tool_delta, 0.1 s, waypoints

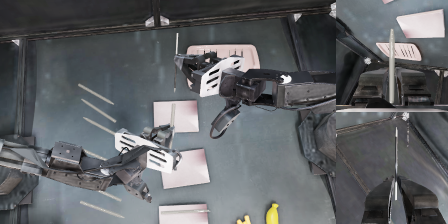R 18 615 323, -78 42 47, -63 -57 -53, 2. L -5 747 210, 54 61 58, -84 34 42, 8. Camera 937, -1 95 32, 100 1 0

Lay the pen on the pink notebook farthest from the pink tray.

R509495503501500498498 L488493497502498497492
